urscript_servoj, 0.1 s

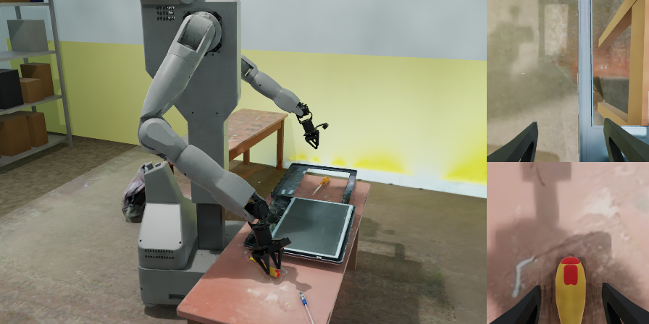R joints 26 -37 -3 79 -74 -25 -29, 311 -601 24, 30 -28 -91, -68 -73 0, 51. L joints 12 61 -45 -79 61 32 1, 523 474 128, 42 -9 -90, -23 -97 -1, 57. Torso joints -328. Base. Camera 327 -1916 893, -8 94 -34, 100 9 0
servoj([0.4494, -0.6441, -0.0547, 1.3717, -1.2907, -0.4419, -0.5114]) # right
rq_move(109) # right
servoj([0.2087, 1.0593, -0.7769, -1.3862, 1.0643, 0.5664, 0.0154]) # left
rq_move(93) # left
set_torso([-0.328])
set_base([0.000, 0.000, 0.0000])

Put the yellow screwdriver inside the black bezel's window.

servoj([0.4417, -0.6441, -0.0491, 1.3598, -1.2864, -0.4375, -0.5053]) # right
rq_move(107) # right
rq_move(89) # left
